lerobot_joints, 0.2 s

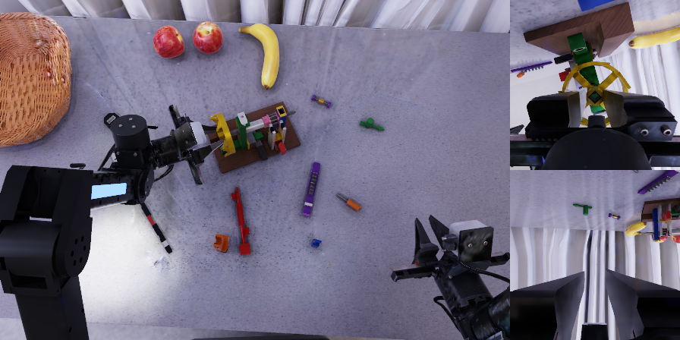R joints -27 34 12 -6 -28 -15, 258 -288 190, 91 9 -41, -10 99 1, 21. L joints -6 138 67 45 58 38, 479 59 87, 39 -89 -24, 91 32 27, 22. Camera 156 -5 766, 34 -1 -94, -3 -100 0
{"right_j1.pos": -26.5, "right_j2.pos": 33.6, "right_j3.pos": 11.8, "right_j4.pos": -5.6, "right_j5.pos": -28.3, "right_j6.pos": -15.2, "right_grip.pos": 25, "left_j1.pos": -6.0, "left_j2.pos": 137.6, "left_j3.pos": 66.6, "left_j4.pos": 45.4, "left_j5.pos": 58.4, "left_j6.pos": 38.0, "left_grip.pos": 26}

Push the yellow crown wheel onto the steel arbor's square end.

{"right_j1.pos": -26.5, "right_j2.pos": 33.6, "right_j3.pos": 11.8, "right_j4.pos": -5.6, "right_j5.pos": -28.3, "right_j6.pos": -15.2, "right_grip.pos": 24, "left_j1.pos": -5.8, "left_j2.pos": 137.5, "left_j3.pos": 66.1, "left_j4.pos": 45.6, "left_j5.pos": 58.5, "left_j6.pos": 38.5, "left_grip.pos": 10}
